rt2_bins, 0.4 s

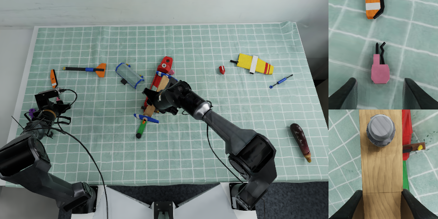R 327 33 143, 22 37 -90, -44 -79 -43, 30. L 378 461 39, 67 18 -72, 25 -97 0, 38. Camera 6 0 928, 36 -1 -93, -2 -100 0

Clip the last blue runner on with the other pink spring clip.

0 128 128 128 128 128 128 213 136 132 118 128 128 128 165
